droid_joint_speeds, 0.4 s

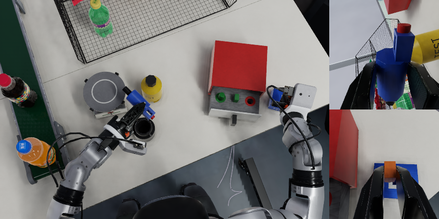R joints -1 -49 -29 -6 65 50 -19, 282 -397 76, 74 -35 -58, -45 -89 -4, 12. L joints -32 40 -24 -5 58 -26 -11, 333 0 133, 57 -81 -14, 12 25 -96, 32. Camera 78 4 941, 28 -7 -96, -25 -97 0

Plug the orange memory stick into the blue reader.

[-0.10, 0.03, 0.07, 0.15, -0.09, -0.06, -0.04, 1.00, 0.00, 0.00, 0.00, 0.00, 0.00, 0.00, 0.00, 1.00]
